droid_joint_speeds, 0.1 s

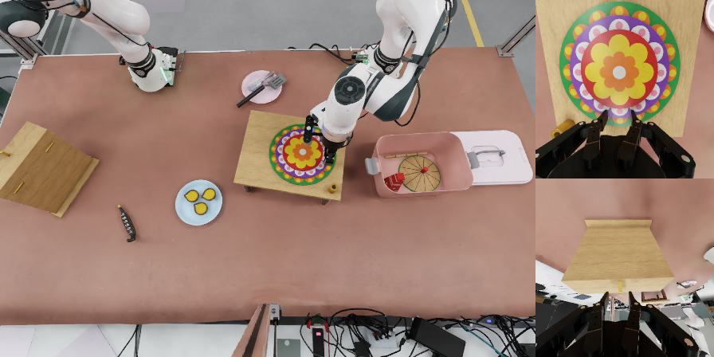R joints -15 34 -50 -87 57 73 44, 487 -862 301, 25 66 -71, -93 38 3, 43. L joints -24 10 -10 -122 6 131 62, 472 224 186, 0 3 -100, -98 18 0, 50. Camera 869 35 1046, -34 -2 -94, 0 100 -2

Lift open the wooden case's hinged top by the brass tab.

[0.00, 0.04, 0.02, -0.01, 0.02, 0.01, 0.00, 0.53, 0.00, 0.00, 0.00, 0.00, 0.00, 0.00, 0.00, 0.44]
